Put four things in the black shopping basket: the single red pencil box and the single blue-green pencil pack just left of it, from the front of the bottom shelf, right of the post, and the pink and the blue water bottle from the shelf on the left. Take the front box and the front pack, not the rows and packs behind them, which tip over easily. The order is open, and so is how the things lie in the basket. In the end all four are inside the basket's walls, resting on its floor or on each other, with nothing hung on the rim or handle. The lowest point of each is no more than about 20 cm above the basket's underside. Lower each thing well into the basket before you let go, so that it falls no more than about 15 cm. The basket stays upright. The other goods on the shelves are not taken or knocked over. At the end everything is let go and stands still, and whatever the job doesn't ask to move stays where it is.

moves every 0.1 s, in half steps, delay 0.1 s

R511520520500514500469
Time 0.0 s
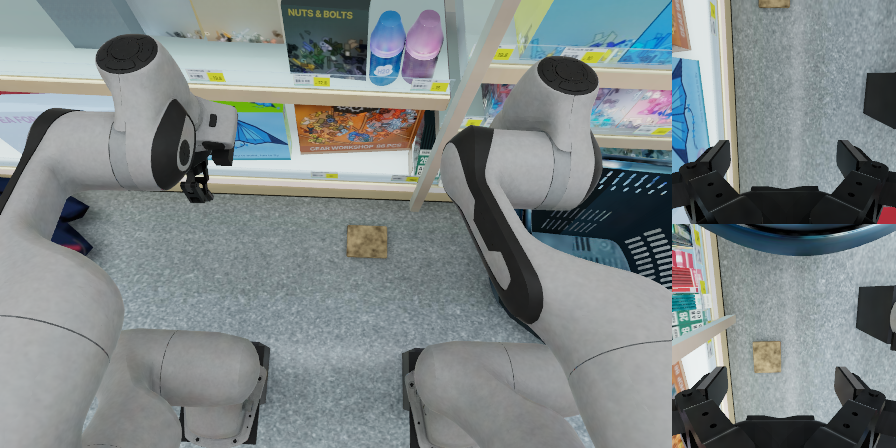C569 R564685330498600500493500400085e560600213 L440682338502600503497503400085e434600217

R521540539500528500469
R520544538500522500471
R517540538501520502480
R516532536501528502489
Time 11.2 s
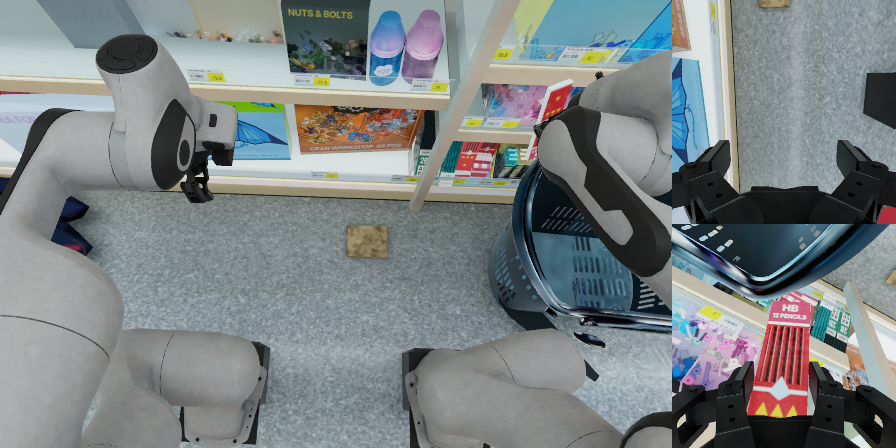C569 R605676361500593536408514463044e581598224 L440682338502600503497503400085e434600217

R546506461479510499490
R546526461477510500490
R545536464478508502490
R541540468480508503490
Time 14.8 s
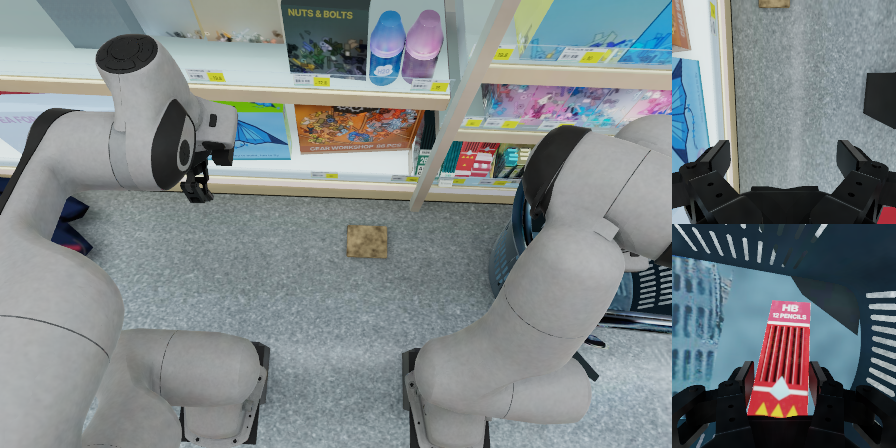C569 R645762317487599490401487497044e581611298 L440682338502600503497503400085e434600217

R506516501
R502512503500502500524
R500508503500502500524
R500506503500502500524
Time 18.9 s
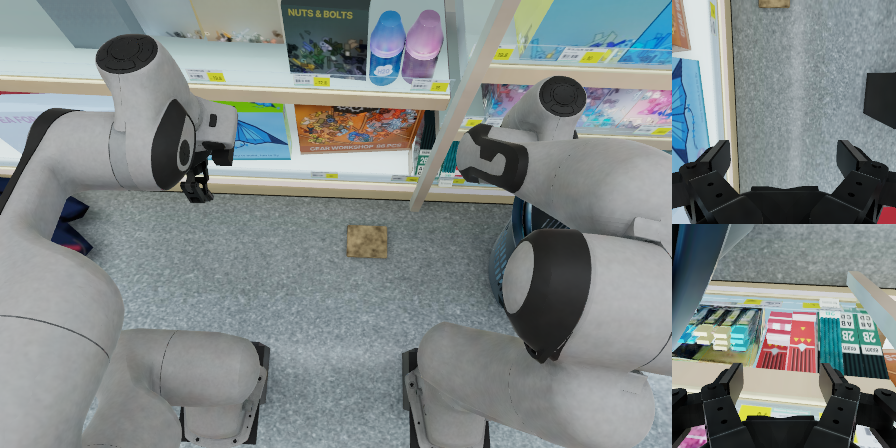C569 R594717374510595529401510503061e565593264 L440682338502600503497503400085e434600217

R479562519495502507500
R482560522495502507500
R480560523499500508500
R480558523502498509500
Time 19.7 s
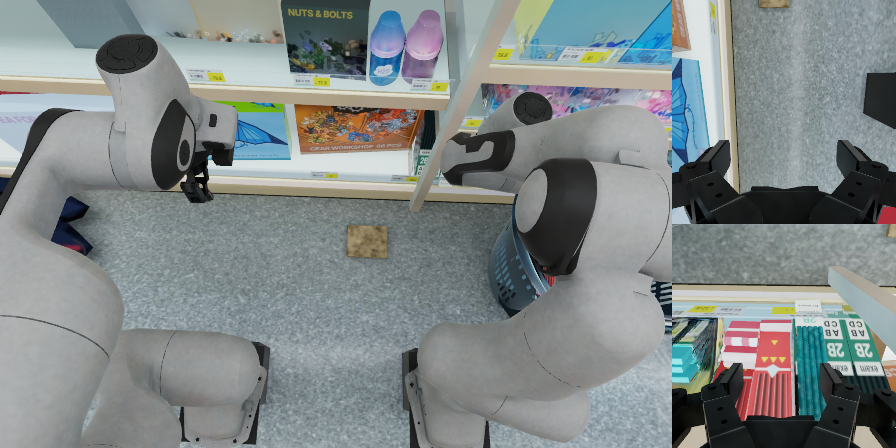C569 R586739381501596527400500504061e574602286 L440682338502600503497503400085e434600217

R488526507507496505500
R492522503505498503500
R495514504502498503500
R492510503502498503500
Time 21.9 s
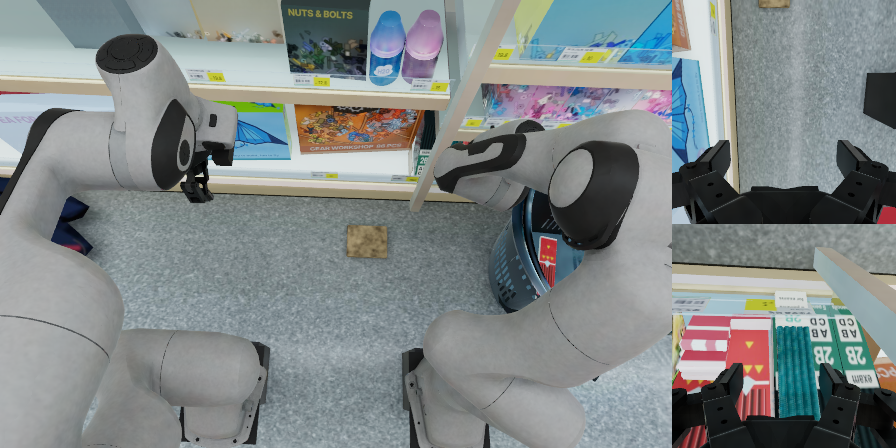C569 R581751385489591539401490496061e587611294 L440682338502600503497503400085e434600217

R493512513
R502516516
R504516515
R502510509
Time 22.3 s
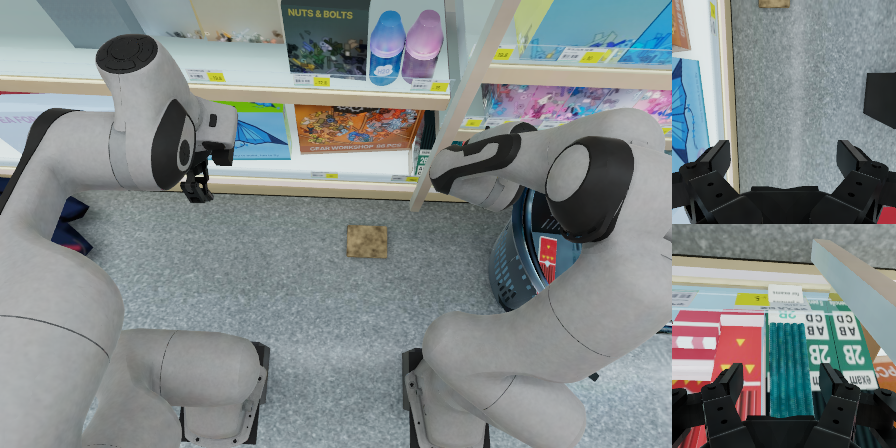C569 R580753388489591540401490496061e588613296 L440682338502600503497503400085e434600217

R499504506
R501500502503500500491
R502498499503500500491
R500496497500500500485
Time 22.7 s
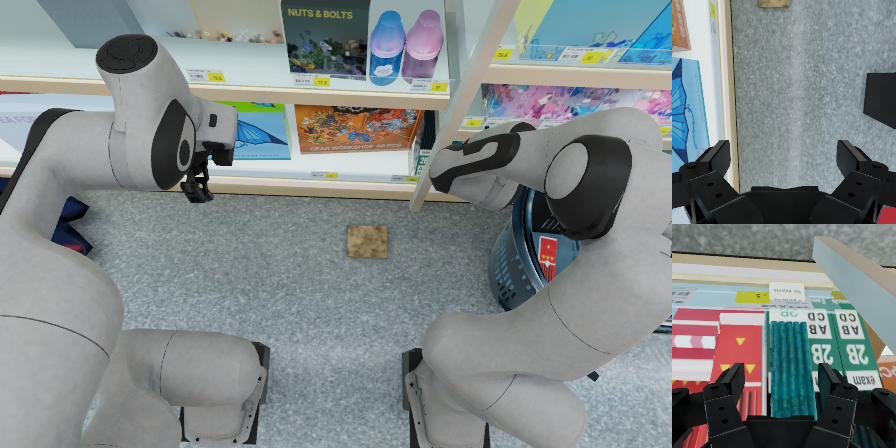C569 R580753388489591540401490496056e588613297 L440682338502600503497503400085e434600217

R499496498500500500491
R500494500500500500460
R500498497500500500460
R500500497500500500460
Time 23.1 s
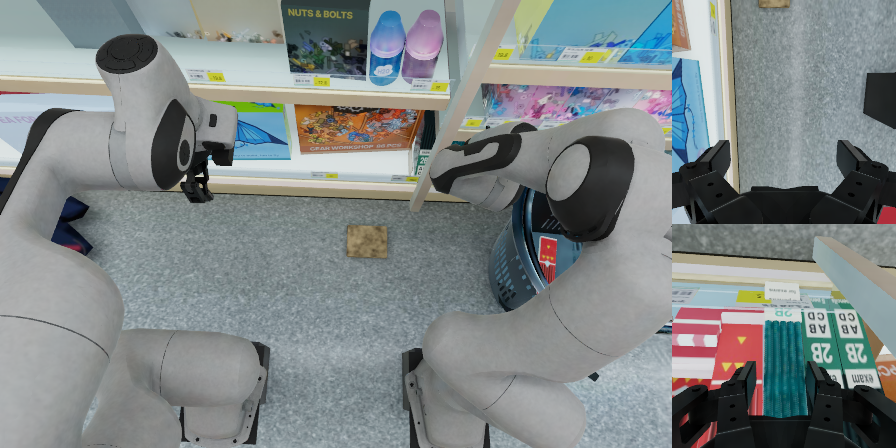C569 R580752388489591540401490496034e588613296 L440682338502600503497503400085e434600217

R500500500500500500466
R500500500500500500466
R500500500500500500466
R504494499503496495490
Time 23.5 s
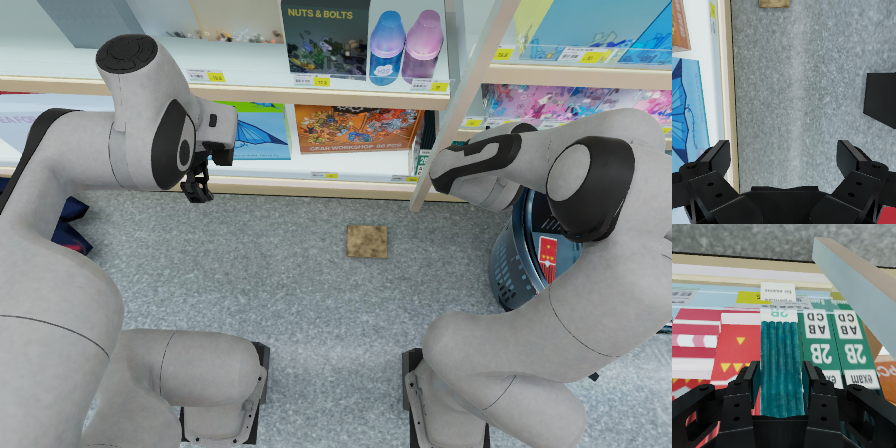C569 R580752388489591540401490496034e587613296 L440682338502600503497503400085e434600217

R506486498508494488490
R518482496509494480490
R523484497507494474490
R527490502505496471490
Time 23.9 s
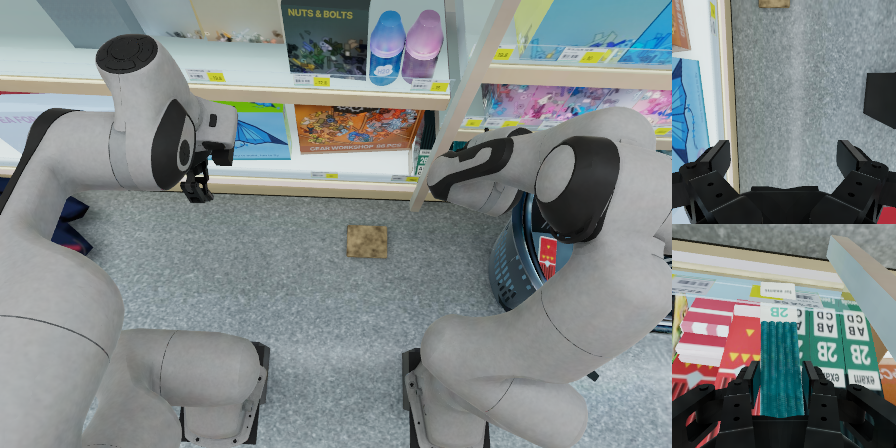C569 R582750387497590544400501491034e582611296 L440682338502600503497503400085e434600217

R524496501504498469490
R518502496504496469490
R515500493505492468490
R515500493503488472490
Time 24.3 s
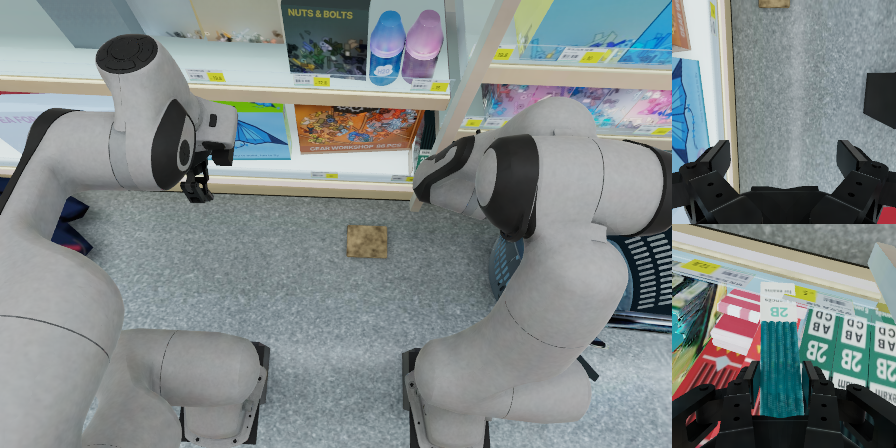C569 R586748387514587547403522487034e566610300 L440682338502600503497503400085e434600217

R514500492503484475490
R506498495501480479490
R505500493499478480490
R498504494498476481490
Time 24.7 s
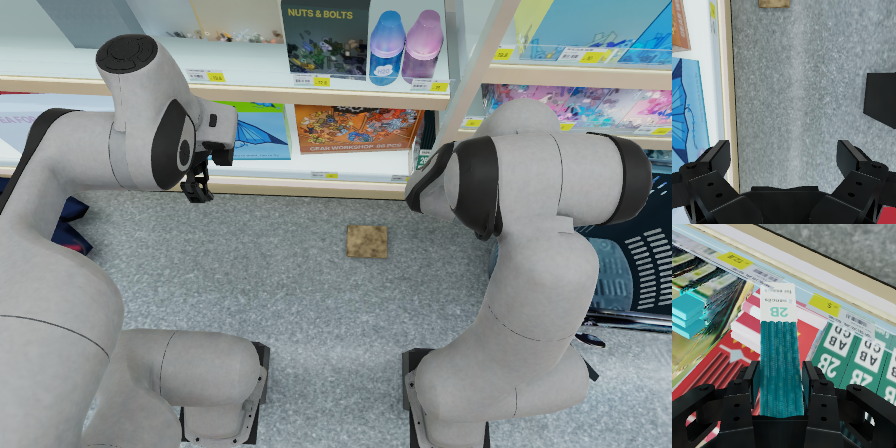C569 R588748385522583550411539475034e559612302 L440682338502600503497503400085e434600217

R496502495498476481490
R495504494496476482490
R492502493496476482490
R492496493495476481490
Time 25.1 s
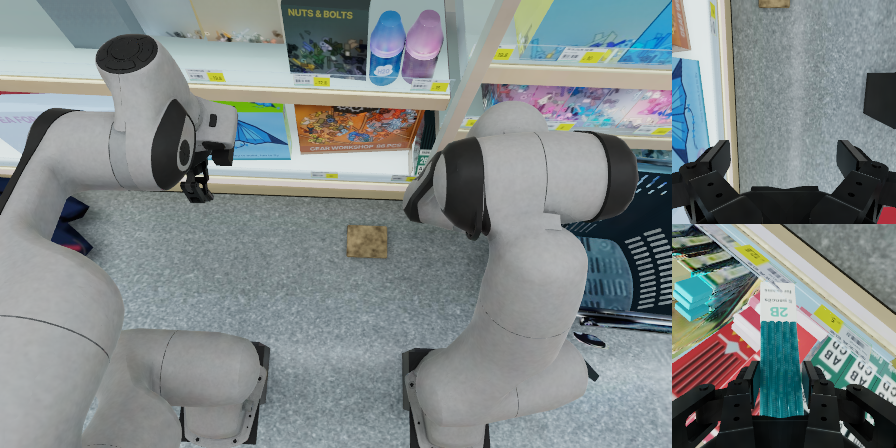C569 R586749383524582553425550457034e555613303 L440682338502600503497503400085e434600217

R494494489495478481490
R490490485492480481490
R492486481492480481490
R494484482495484484490
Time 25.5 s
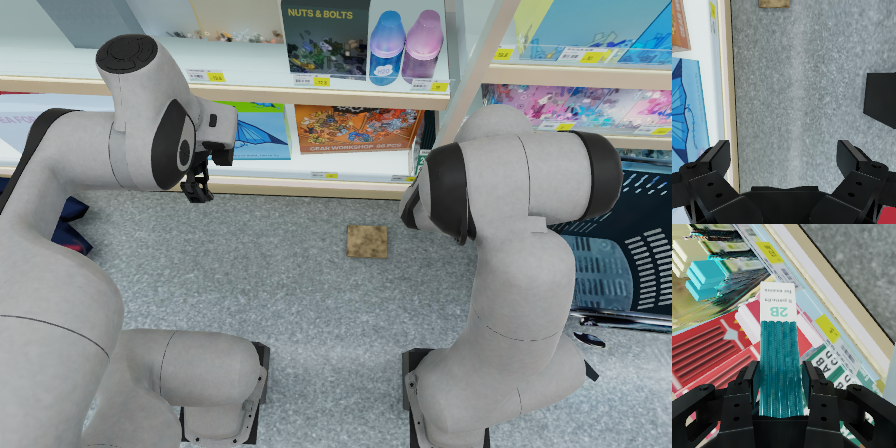C569 R585747380527581552441557443034e550612302 L440682338502600503497503400085e434600217

R497486487496488488490e472494484
R502494493497494492490e478498492
hold
hold
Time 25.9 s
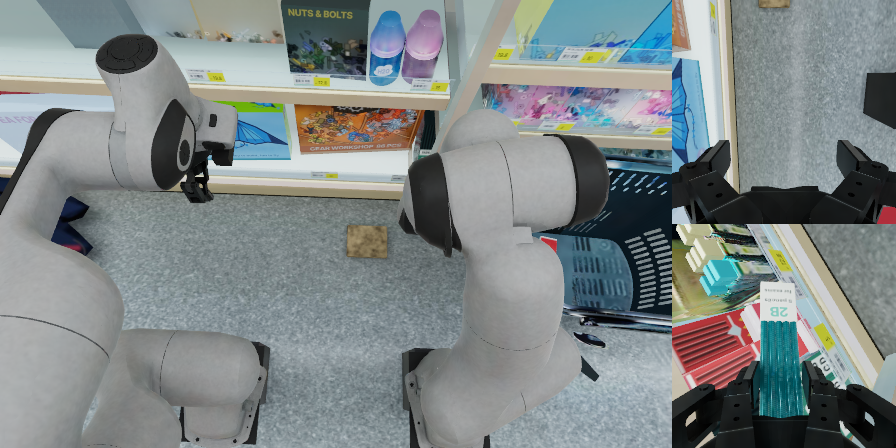C569 R584745378528581552447558438034e546611299 L440682338502600503497503400085e434600217

hold
hold
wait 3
R503478498495502507490
R507458492490502516490
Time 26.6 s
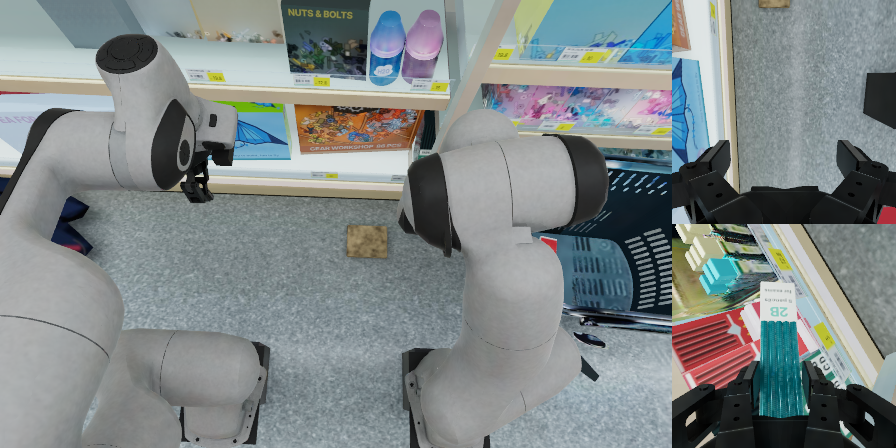C569 R584745378528581552447558438034e548610297 L440682338502600503497503400085e434600217

R512420480486500527490
R518400471485498532490
R518392465489496531490
R512390473492494529490
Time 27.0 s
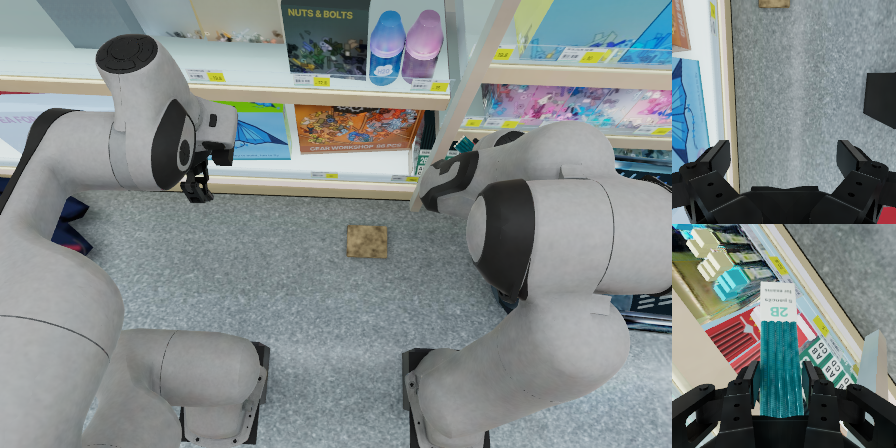C569 R588726374510589543436539434034e562597273 L440682338502600503497503400085e434600217

R501392479496492527490
R496390482497492525490
R496386488498494520490
R492386486497494515490
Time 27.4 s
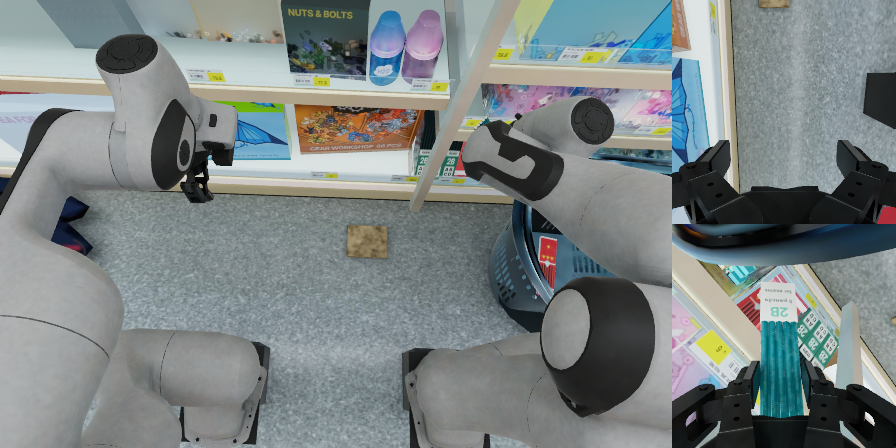C569 R589705371494590542434528431034e571592249 L440682338502600503497503400085e434600217

R496390485494496512490
R502392483492496512490
R533412464484498505490
R554430449478498502490
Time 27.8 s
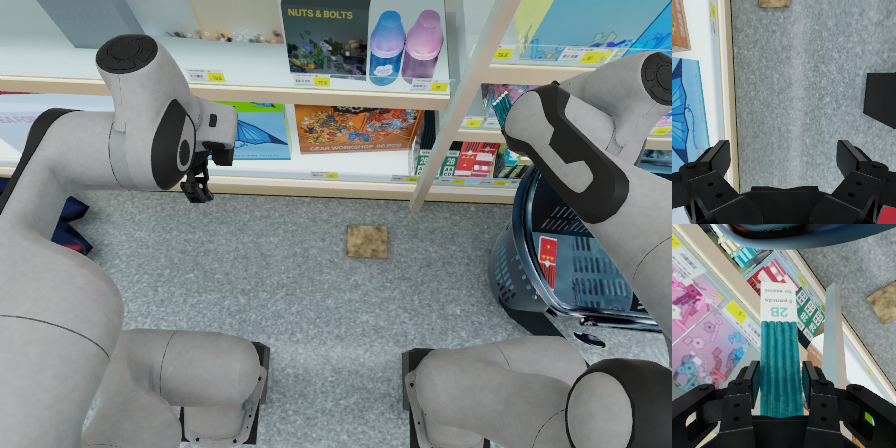C569 R589683368485591538433519428034e573594234 L440682338502600503497503400085e434600217

R562474443480500501490
R552502453483500501490
R547524460484500500490
R545530464486500501490
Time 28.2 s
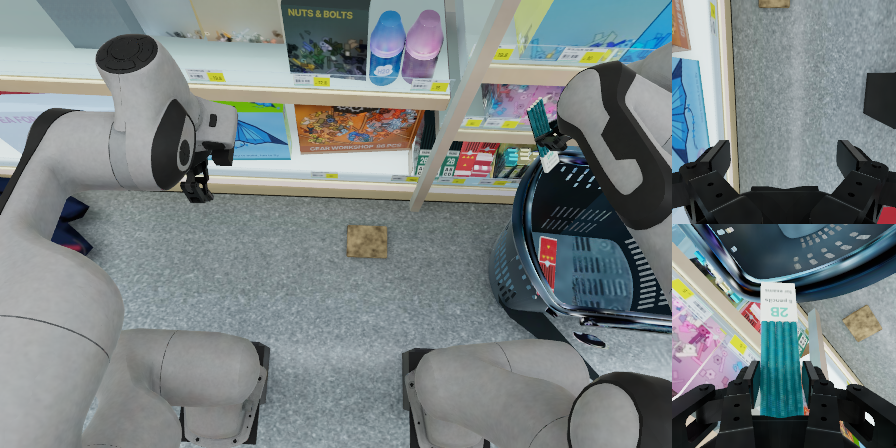C569 R603679357485596524433508426034e573594231 L440682338502600503497503400085e434600217

R544534465488500504490
R542542466488498504490
R539548472488498504490
R537550473489500506490
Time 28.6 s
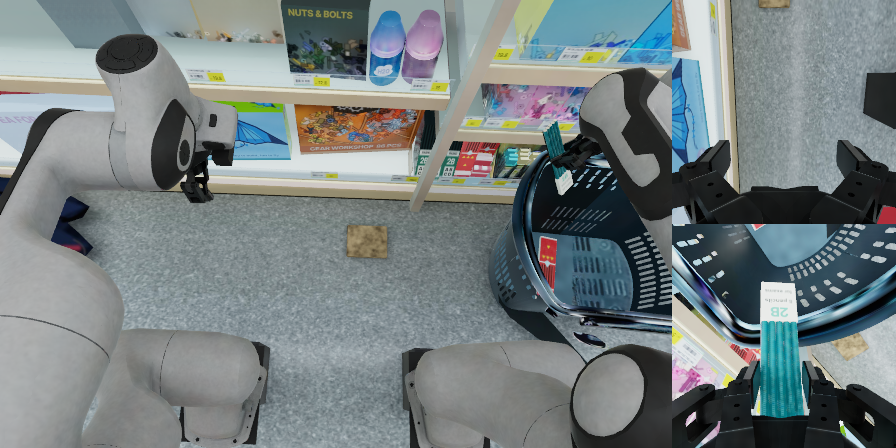C569 R612687350483597515433500426034e573593235 L440682338502600503497503400085e434600217

R536550474491500505490
R533550474494500505490
R531552475494500505490
R531554475494500505490
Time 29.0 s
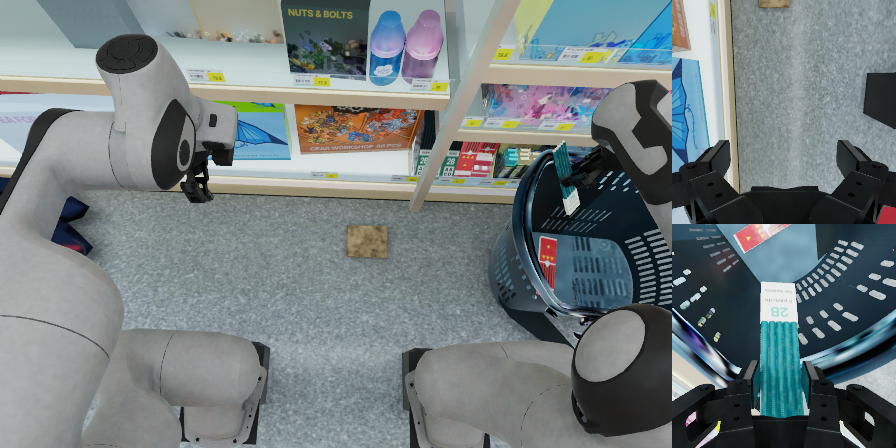C569 R620698344479597509433493426034e574593243 L440682338502600503497503400085e434600217

R533556477492500503490
R531556478494500502490
R529556479495500504490
R528558478495500504490
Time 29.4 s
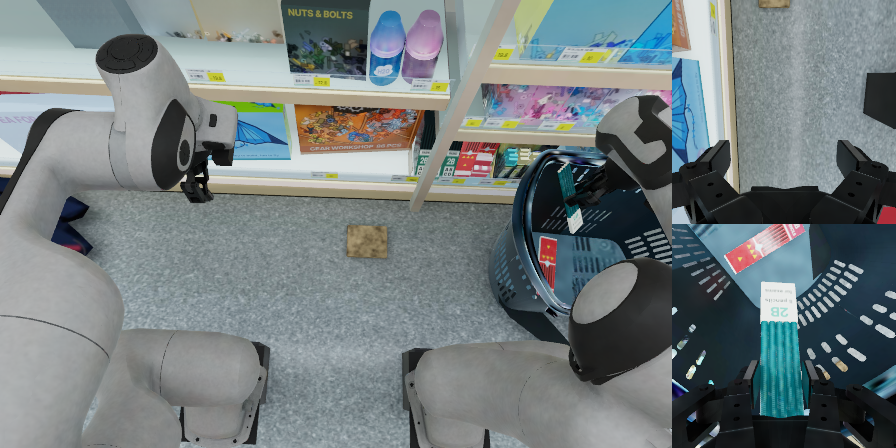C569 R627710338478597504433488427034e575593252 L440682338502600503497503400085e434600217

R527558479495500504490
R525558480494500502490
R524558481
R525560480496500501490
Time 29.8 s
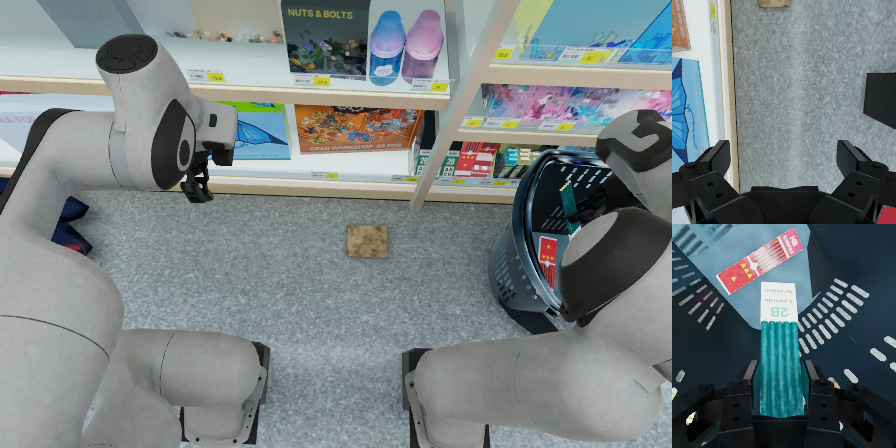C569 R632720334477597500433484428034e576594262 L440682338502600503497503400085e434600217

R525560480496502501490
R525560480
R522560483498500501490
R522560480497500502490
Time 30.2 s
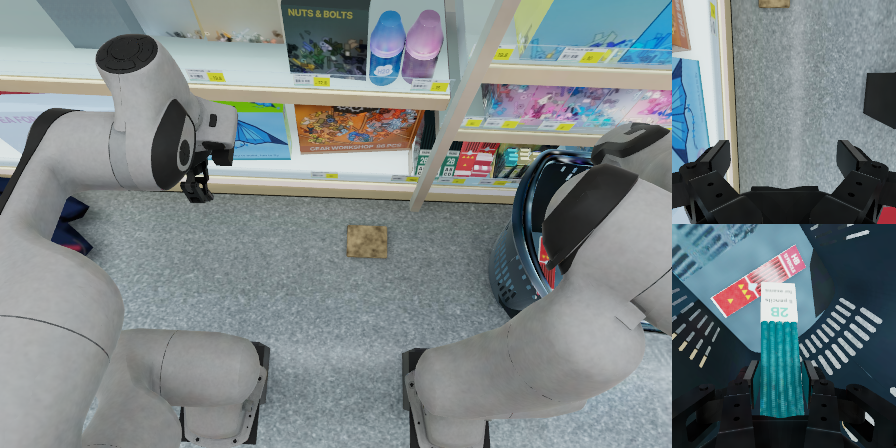C569 R638735328477597497432482429034e576599277 L440682338502600503497503400085e434600217

R522562483496500501490
R522562485
R522562483498502501490
R521558481
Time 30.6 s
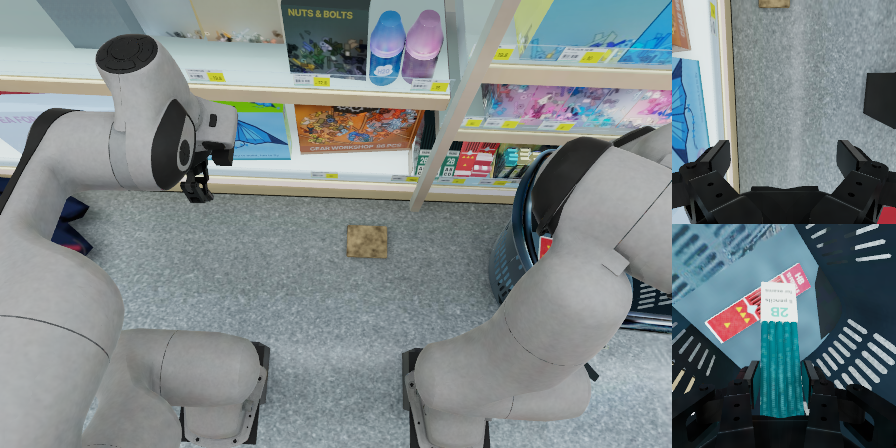C569 R642748323476597494432479430034e579605289 L440682338502600503497503400085e434600217

R520550489
R514542492500500500490
R509536493
R508526497
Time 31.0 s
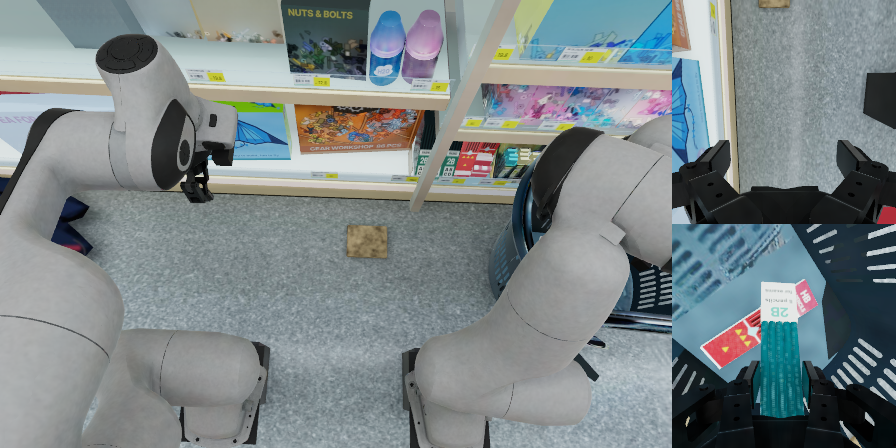C569 R646756320476597493432478430034e583611296 L440682338502600503497503400085e434600217

R506520498
R506516498
R505516496
R503514498
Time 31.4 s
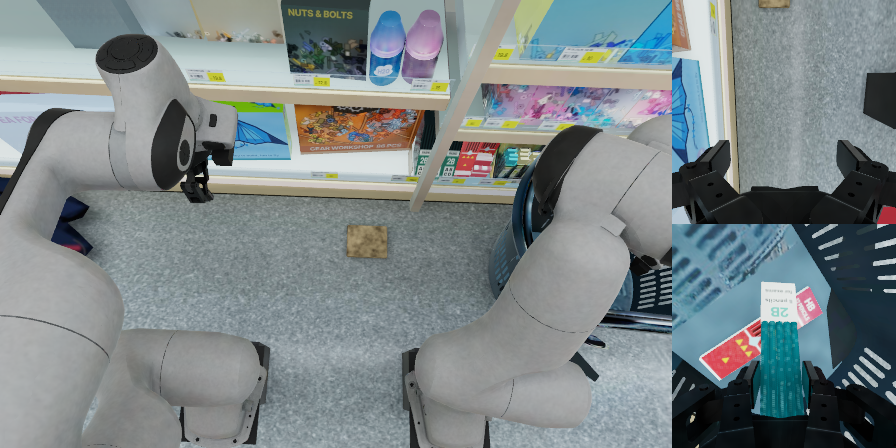C569 R647760319476597493432478430034e585613298 L440682338502600503497503400085e434600217

R503514500500502500490
R503512500
R503510500
R500506500500500500524
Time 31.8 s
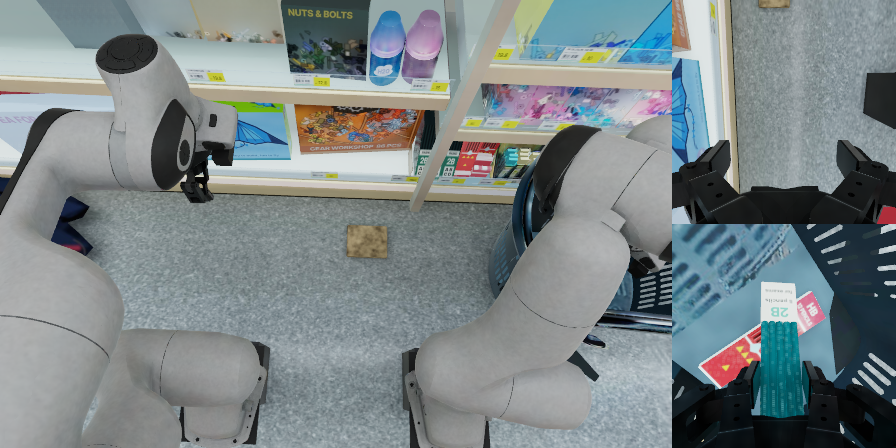C569 R648763318476597493431478431034e586615300 L440682338502600503497503400085e434600217

R500504503500500500524
R498504504500500500524
R498502501500500500518
R498500501501500502510
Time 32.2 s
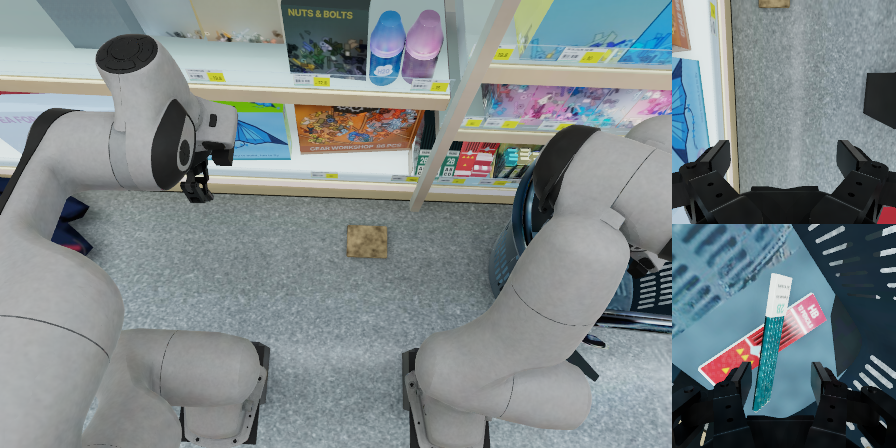C569 R648764318477597493431478431057e586616301 L440682338502600503497503400085e434600217

hold
hold
hold
hold
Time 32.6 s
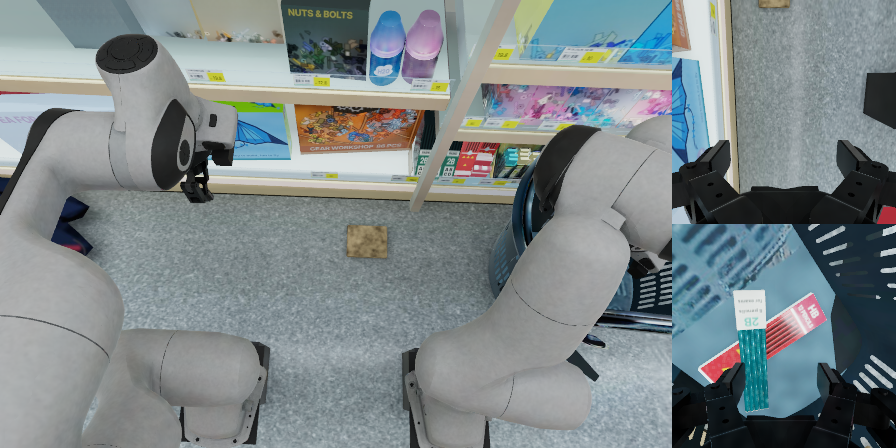C569 R648764318476597493431478431058e586616300 L440682338502600503497503400085e434600217

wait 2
R489478506506492501500
R480458513510486500500
R466426519516478500500
R459412519518470501500
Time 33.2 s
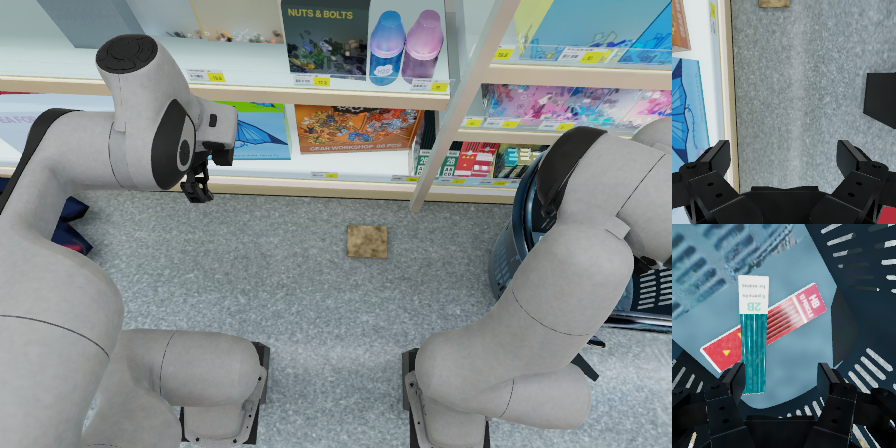C569 R645756322476597498439483423058e584609293 L440682338502600503497503400085e434600217

R455406520521468501500
R454406519520468499500
R454410519519468498500
R451410521519468498500
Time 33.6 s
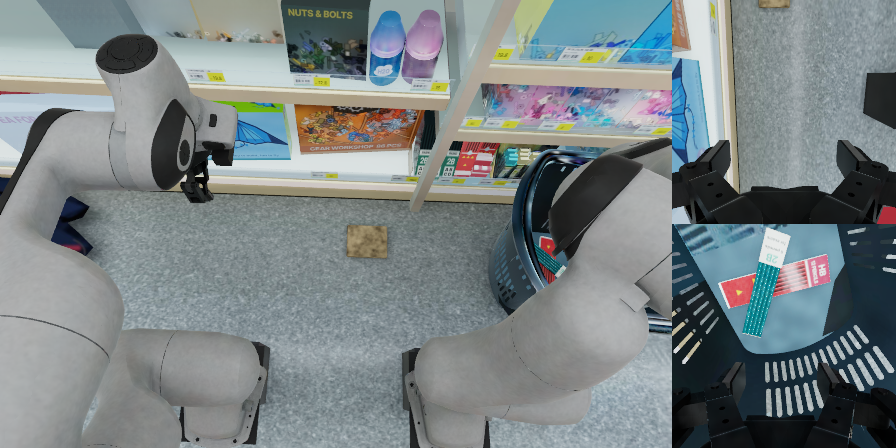C569 R637739326475597506457495410058e579598275 L440682338502600503497503400085e434600217

R451410521519468495500
R448408518518468494500
R442410520517468492500
R439412520515468490500
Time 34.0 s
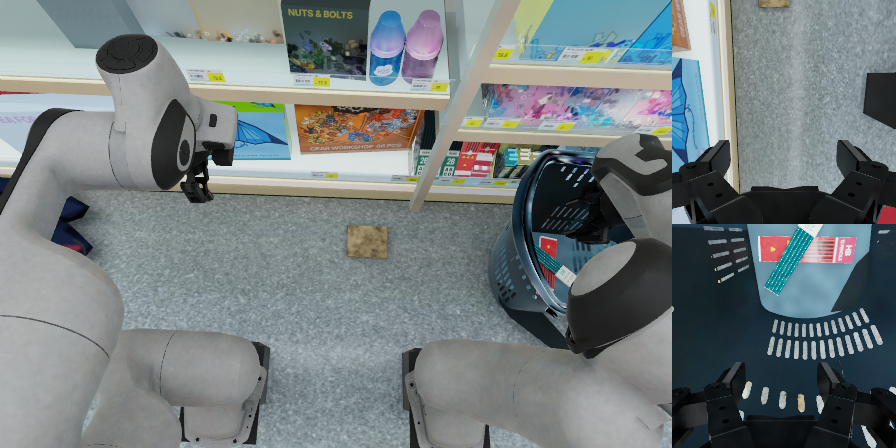C569 R626719332476596515480510402058e575593250 L440682338502600503497503400085e434600217

R444426519513472487500
R448436515510476487500
R441440519509474485500
R432436523510472484500
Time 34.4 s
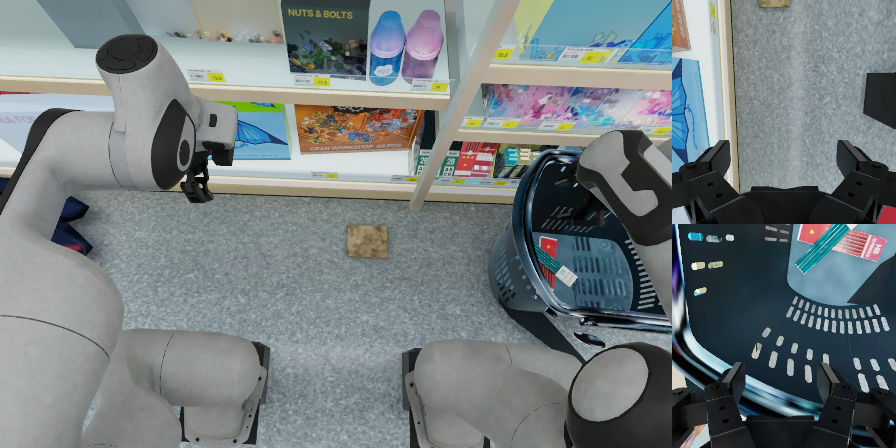C569 R615703337481596520503521402058e571594230 L440682338502600503497503400085e434600217

R420436528511472481500
R419442526509472480500
R416448526510472477500
R414450527510472477500
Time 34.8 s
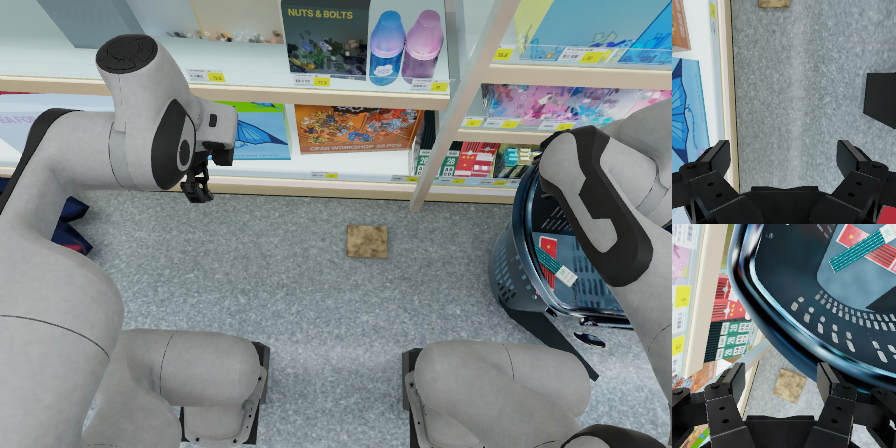C569 R596688343491596525531527409058e567598218 L440682338502600503497503400085e434600217

R426460523509478480500e483512472
R438468518508482484500e486508483
R445474518508482484500
R442472518509480483500
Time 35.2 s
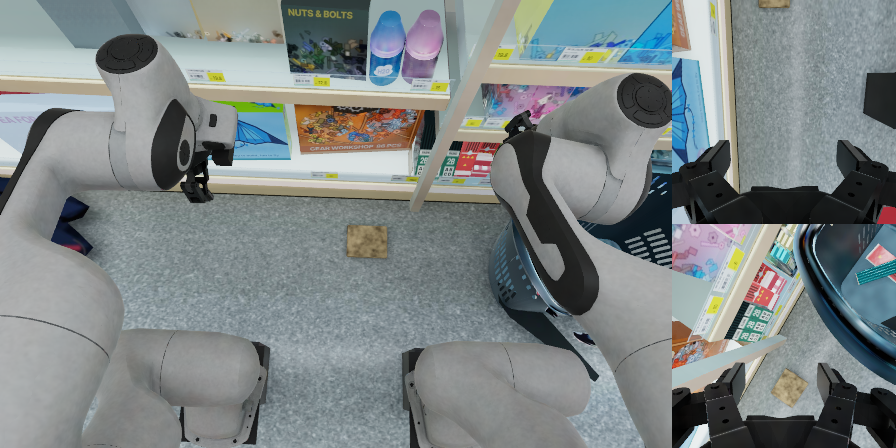C569 R582680348499595531549527417058e565600212 L440682338502600503497503400085e434600217

R438472518512482483500
R441474519512484483500
R441476519512482483500
R439474520512482483500
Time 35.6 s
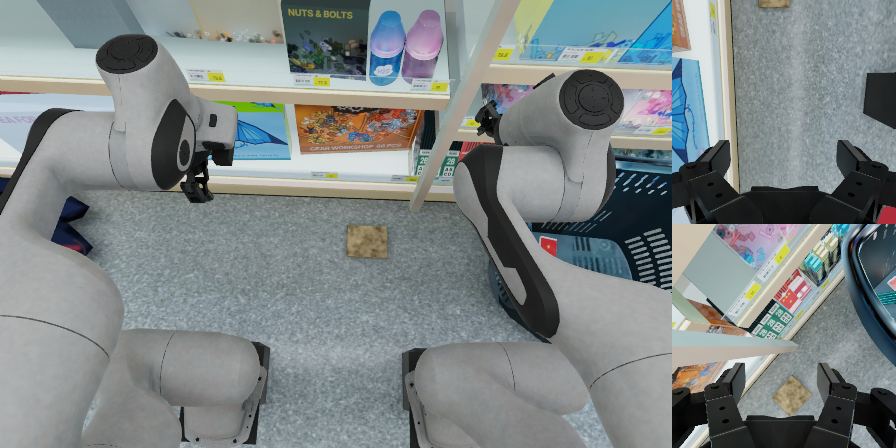C569 R569674352507592540564527428058e564601210 L440682338502600503497503400085e434600217

R439476523515482483500
R440478524516482482500
R441480529516482482500
R442478530516482482500
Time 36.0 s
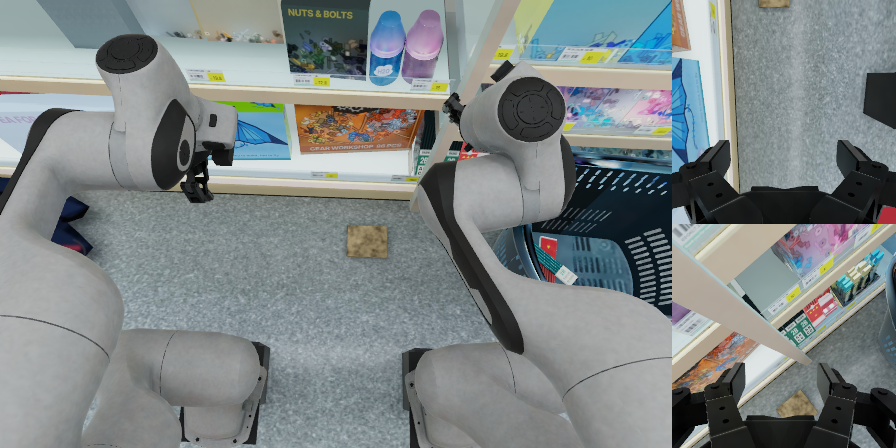C569 R557668357512585551577525441058e562601209 L440682338502600503497503400085e434600217

R442478536518482484500
R441480539519480482500
R447482542519480482500
R449480545521480481500
